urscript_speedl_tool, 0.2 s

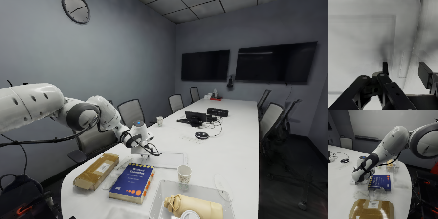R -153 627 913, 3 93 35, -99 -2 14, 49. Camera 649, 0 26 96, 100 1 0

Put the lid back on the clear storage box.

speedl(in_tool([0.000, 0.000, -0.003, 0.01, 0.02, -0.01]), a=5)
rq_move(227)
